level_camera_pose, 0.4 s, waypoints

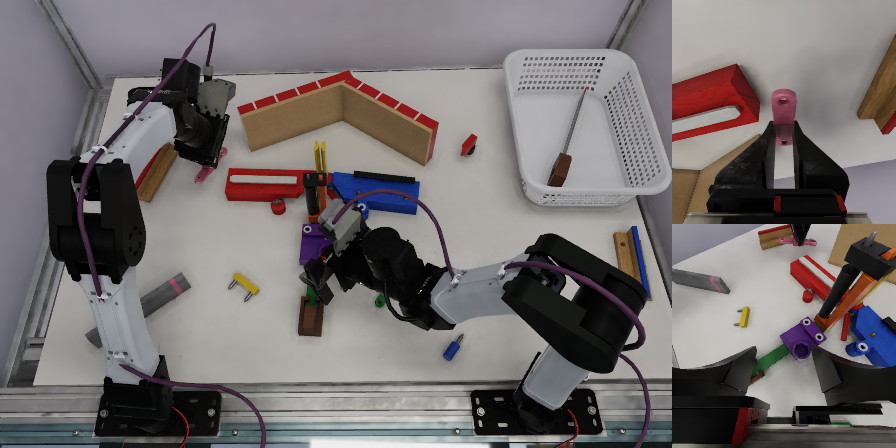R -56 858 427, -77 32 55, 59 3 81, 89. L -273 865 645, 12 89 44, -94 -4 35, 18. Camera 929, -3 87 50, 100 3 0
R486715357423532555559503581089 L432716411512589544406496535018

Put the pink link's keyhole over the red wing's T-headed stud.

L440710404533588534429500570000
